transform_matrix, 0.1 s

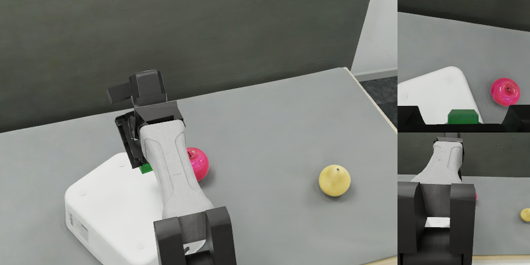R 349 -123 184, 61 -11 -79, -17 -99 1, 35. Camera -241 175 961, 56 -40 -73, -59 -81 0
matrix: 0.776 -0.171 0.607 0.349 -0.131 -0.985 -0.110 -0.123 0.617 0.006 -0.787 0.184; gripper: 0.035

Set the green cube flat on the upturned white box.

matrix: 0.780 -0.121 0.614 0.294 -0.091 -0.993 -0.079 -0.087 0.619 0.006 -0.785 0.173; gripper: 0.029
